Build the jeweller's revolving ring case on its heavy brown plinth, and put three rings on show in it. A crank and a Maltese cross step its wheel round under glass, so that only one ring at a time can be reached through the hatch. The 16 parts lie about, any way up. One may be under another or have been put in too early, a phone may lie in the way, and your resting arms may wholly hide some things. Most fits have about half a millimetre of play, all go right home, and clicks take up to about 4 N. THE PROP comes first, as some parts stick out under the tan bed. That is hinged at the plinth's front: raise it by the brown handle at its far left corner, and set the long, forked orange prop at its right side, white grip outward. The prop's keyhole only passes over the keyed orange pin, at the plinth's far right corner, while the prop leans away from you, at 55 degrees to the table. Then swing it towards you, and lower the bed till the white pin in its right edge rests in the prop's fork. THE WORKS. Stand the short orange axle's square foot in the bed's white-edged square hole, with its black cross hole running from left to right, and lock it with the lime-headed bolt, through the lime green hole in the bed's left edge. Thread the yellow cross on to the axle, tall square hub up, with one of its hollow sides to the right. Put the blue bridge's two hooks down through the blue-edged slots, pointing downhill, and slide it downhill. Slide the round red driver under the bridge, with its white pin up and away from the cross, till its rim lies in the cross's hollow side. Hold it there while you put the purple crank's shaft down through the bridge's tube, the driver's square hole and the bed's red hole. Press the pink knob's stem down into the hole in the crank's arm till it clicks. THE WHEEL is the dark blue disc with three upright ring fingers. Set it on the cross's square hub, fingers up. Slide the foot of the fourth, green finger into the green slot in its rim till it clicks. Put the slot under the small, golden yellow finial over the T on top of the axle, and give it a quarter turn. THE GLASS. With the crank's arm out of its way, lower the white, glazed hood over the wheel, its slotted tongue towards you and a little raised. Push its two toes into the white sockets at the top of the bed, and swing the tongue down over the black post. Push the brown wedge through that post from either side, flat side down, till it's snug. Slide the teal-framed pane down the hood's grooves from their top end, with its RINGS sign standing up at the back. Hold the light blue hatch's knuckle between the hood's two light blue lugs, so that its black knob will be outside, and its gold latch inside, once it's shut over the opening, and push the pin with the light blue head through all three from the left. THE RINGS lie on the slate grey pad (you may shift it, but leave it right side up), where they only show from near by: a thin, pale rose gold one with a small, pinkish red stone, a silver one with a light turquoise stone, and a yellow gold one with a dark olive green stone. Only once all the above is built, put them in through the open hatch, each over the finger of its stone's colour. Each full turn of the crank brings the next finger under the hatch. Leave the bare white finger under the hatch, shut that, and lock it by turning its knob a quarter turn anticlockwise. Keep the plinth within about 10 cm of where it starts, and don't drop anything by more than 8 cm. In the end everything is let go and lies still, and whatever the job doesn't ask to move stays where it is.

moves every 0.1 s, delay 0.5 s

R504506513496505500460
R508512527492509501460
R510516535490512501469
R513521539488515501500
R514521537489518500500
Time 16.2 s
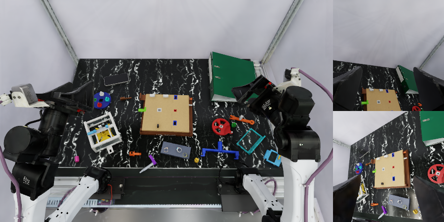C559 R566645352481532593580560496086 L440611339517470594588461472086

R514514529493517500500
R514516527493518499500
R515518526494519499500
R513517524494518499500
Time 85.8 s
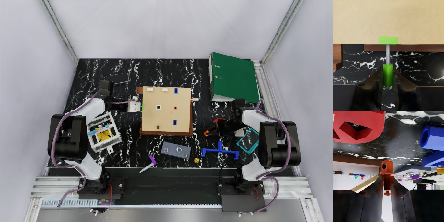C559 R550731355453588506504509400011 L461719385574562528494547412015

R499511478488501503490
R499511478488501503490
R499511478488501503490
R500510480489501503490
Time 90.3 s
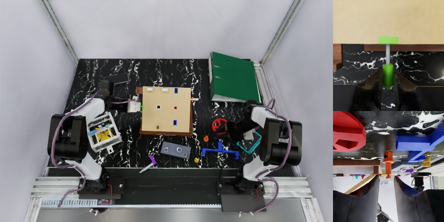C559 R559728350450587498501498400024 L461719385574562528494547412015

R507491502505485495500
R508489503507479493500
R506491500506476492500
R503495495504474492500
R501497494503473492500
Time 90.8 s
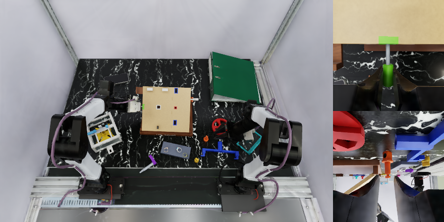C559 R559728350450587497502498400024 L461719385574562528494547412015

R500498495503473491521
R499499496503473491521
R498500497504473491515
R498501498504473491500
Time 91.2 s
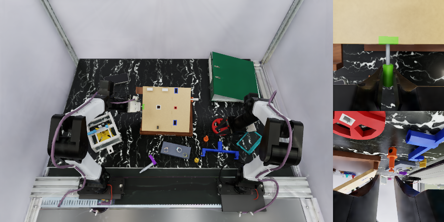C559 R561723353456590498519507402024 L461719385574562528494547412015

R497501498504473492500
R497501500504473492500
R496502500504473492500
R495503501505473491500
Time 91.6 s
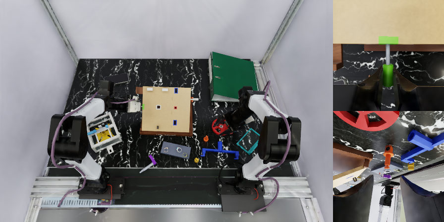C559 R560721354466594493547511413044 L461719385574562528494547412015

R494504501505473491500
R494505502505473491500
R494506503505474491500
R494507504506474491500
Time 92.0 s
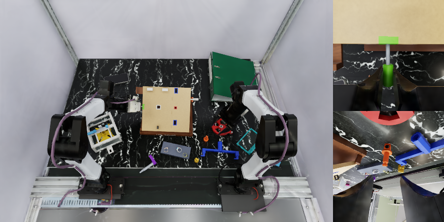C559 R558719354473596492567512426044 L461719385574562528494547412015

R493508503506474491500
R492509504506474491500
R495508505505481493500
R497510506505484494500
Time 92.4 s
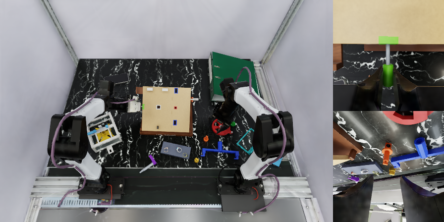C559 R554718355482598493584511448044 L461719385574562528494547412015

R498511506505486495500
R497511506505485495500
R496513506505486495500
R494515505505486495500
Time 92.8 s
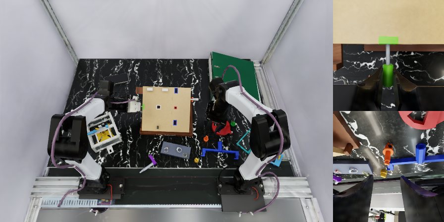C559 R551719354491599495596507472044 L461719385574562528494547412015

R496516505504488496500
R499515505503492496500
R501514504502495497500
R503513504501498497500
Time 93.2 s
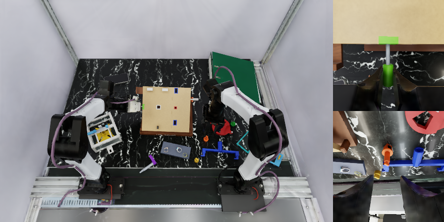C559 R550720354496600496599504486044 L461719385574562528494547412015

R502512503
R502511503
R501511502
R501510502
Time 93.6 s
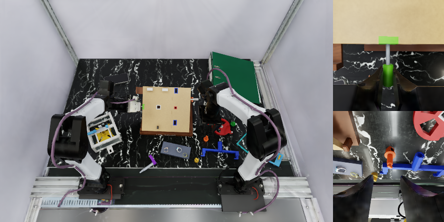C559 R548721354498600499600502497044 L461719385574562528494547412015

R500507501
R500502502
hold
hold
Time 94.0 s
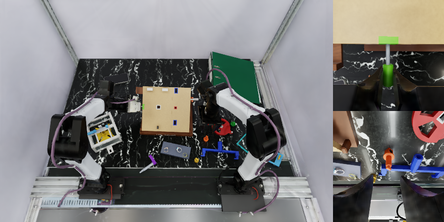C559 R548722354499600500600501498044 L461719385574562528494547412015

hold
hold
R500507497500499500500
R500514495500498501500
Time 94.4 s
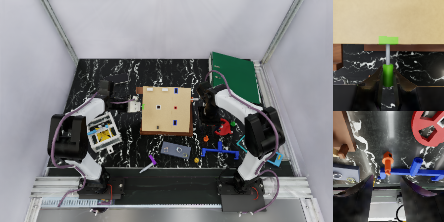C559 R549724355501600500600499498044 L461719385574562528494547412015

R500515494
R500514496
R497511499502498501500
R497508500
R497508499
R498507500
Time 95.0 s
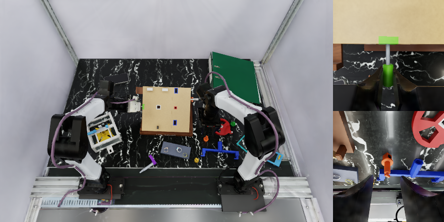C559 R549726354501600499600499499044 L461719385574562528494547412015

R499507500
R499507499
R499508498
R499507498
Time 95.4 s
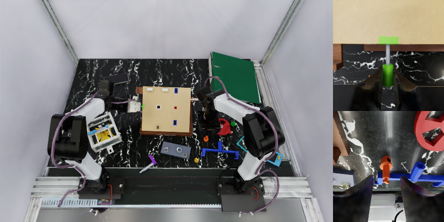C559 R549730352501600499600499501044 L461719385574562528494547412015

R499507498
R499506499
R499504499
R499503499
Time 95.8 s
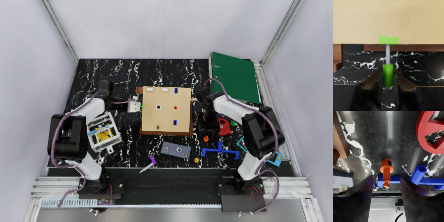C559 R549732352501600500600499501044 L461719385574562528494547412015

hold
hold
hold
hold
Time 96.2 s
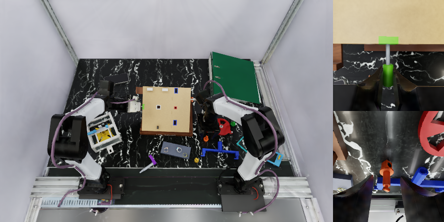C559 R549734351501600500600499502044 L461719385574562528494547412015

R500501499499501500460
R500501500499501500460
R500500500500501500468
R500500500500501500490
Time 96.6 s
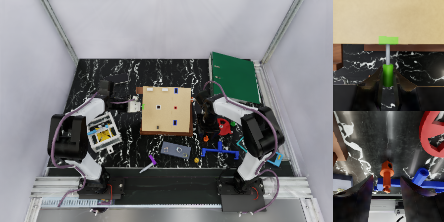C559 R549734351500600501600500502044 L461719385574562528494547412015

R500500500500501500490
R500500500500501500490
R500496500
R500491501500500500490
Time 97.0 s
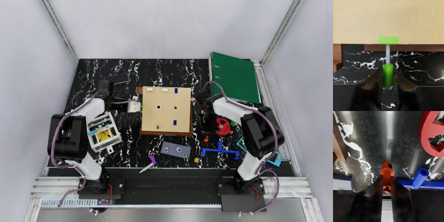C559 R549734351501600501600499502011 L461719385574562528494547412015

R500478501
R500465501
R500466502
R500473500
R502482497
R502487497
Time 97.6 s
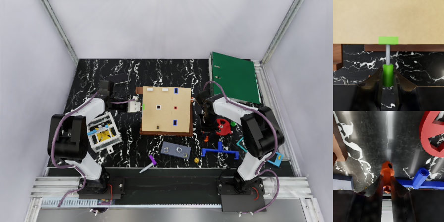C559 R549734351501600501600499502011 L461719385574562528494547412015

R501488499
R500488501
R499488502
R499491503
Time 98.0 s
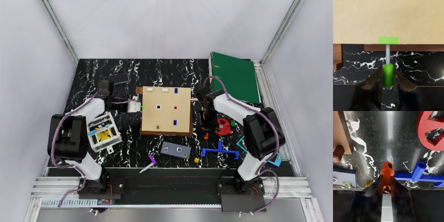C559 R548729352501600500600499502011 L461719385574562528494547412015

R499495502
hold
hold
hold
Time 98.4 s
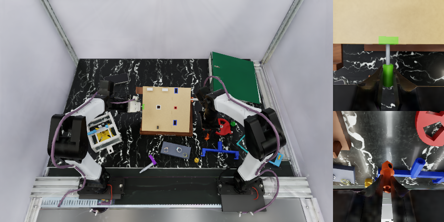C559 R549727351501600500600499502011 L461719385574562528494547412015

hold
hold
hold
hold
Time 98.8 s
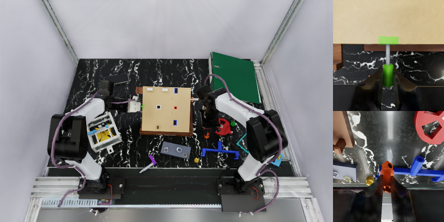C559 R548725352500600501600500502011 L461719385574562528494547412015

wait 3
R488485510504505498490
R476469519508511497490
R464460527512517496490
R459463526513522496490
R464475518511524496490
R468484514510526496490
R477491510508522496490
R475492513509522499490
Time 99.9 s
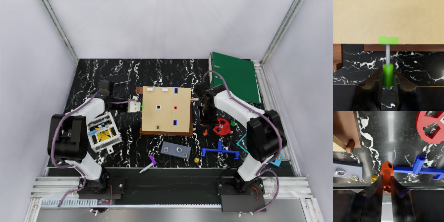C559 R544719356500600507600500499011 L461719385574562528494547412015

R472492515511522500490
R475494513510520501490
R470494514511520502490
R467495515512521504490
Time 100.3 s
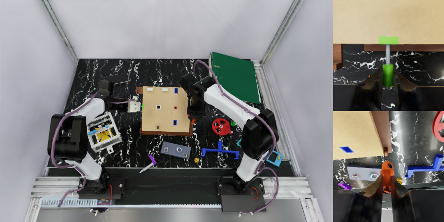C559 R530709362502598521599501483011 L461719385574562528494547412015

R472496515511518503490
R468497516512519505490
R465498518514520507490
R470498518513518507490
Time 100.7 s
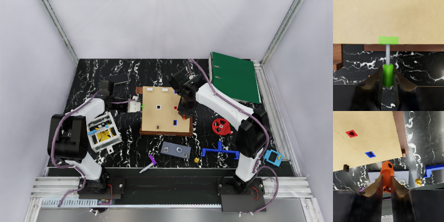C559 R520705365504595529595505469011 L461719385574562528494547412015

R466499520514518509490
R467500521513517510490
R466499522513516510490
R470502523513515510490
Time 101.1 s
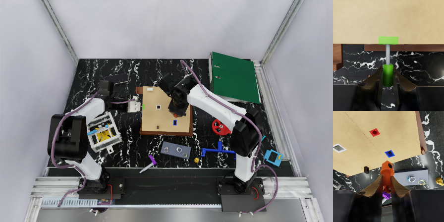C559 R510703367505593537589512457011 L461719385574562528494547412015

R474503521511513508490
R478503519510512508490
R483502518509510506490
R487503517508508505490
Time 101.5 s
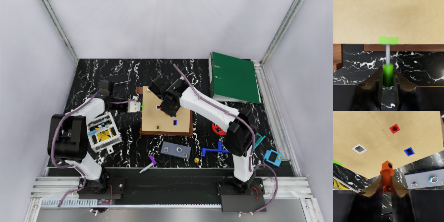C559 R500703370504589546581524447011 L461719385574562528494547412015

R490504517507507504490
R491504516506506504490
R493506516505505503490
R495507516505504502490
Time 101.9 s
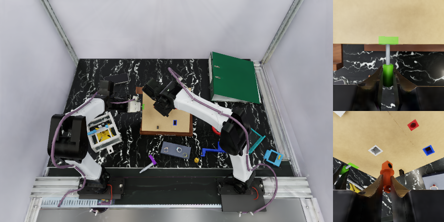C559 R494704372503586551575532442011 L461719385574562528494547412015

R497507515504504502490
R497507513504503501490
R499507511504503501490
R500507510503503500490
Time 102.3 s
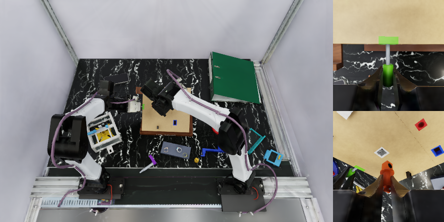C559 R492705374502585553572536440011 L461719385574562528494547412015

R501507509503503500490
R502507508502503499490
R502507508502503499490
R502507507502503499490
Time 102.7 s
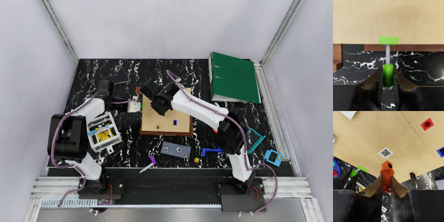C559 R490705375500584554571538441011 L461719385574562528494547412015

R502506506502503499490
R502503504
R502501503
R501500501
